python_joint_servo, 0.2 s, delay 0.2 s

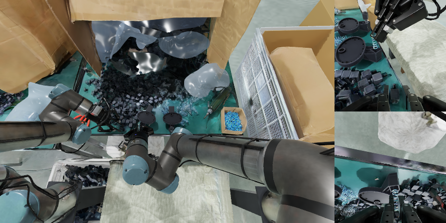R joints 152 -56 108 -176 -121 38, 327 133 74, 68 18 -71, -26 97 0, 11. L joints 64 -72 138 -160 -135 -95, 338 248 28, -27 -65 -71, -92 39 0, 27. Camera 102 -32 742, 42 5 -91, 2 -100 -4
right.servo_j([2.659, -0.969, 1.880, -3.077, -2.119, 0.660])
right.gripper.move(0.011)
left.servo_j([1.117, -1.249, 2.407, -2.792, -2.350, -1.655])
left.gripper.move(0.027)

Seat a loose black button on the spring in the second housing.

right.servo_j([2.660, -0.955, 1.884, -3.094, -2.120, 0.661])
right.gripper.move(0.000)
left.servo_j([1.116, -1.238, 2.407, -2.801, -2.349, -1.655])
left.gripper.move(0.028)
